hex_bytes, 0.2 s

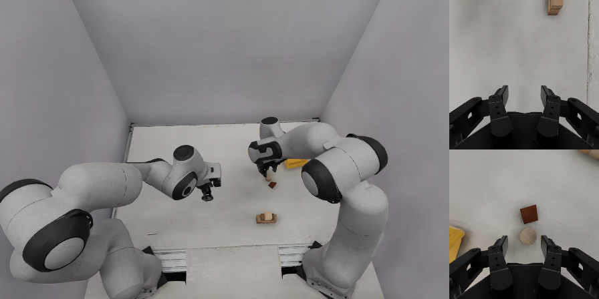R 237 1109 594, 13 97 -23, -85 0 -52, 50. L -55 997 438, 22 97 1, 4 0 -100, 50. Camera 1168, 1 84 55, 100 -1 0

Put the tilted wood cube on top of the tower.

7ED8418198008008006A4800800800800800800692
